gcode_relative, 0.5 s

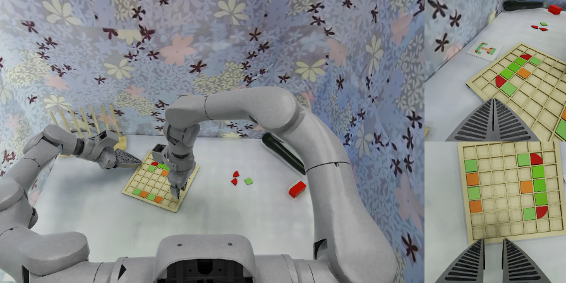R 449 88 55, 3 7 -100, 88 -47 -1, 32. L 601 259 24, 25 -67 -70, -94 -35 0, 0. Camera -136 0 998, 66 -2 -75, -2 -100 2

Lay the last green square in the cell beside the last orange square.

T1 G91 G1 X61.4 Y-209.8 Z-12.4 A-0.6 B0.2 C-32.3 S33.7
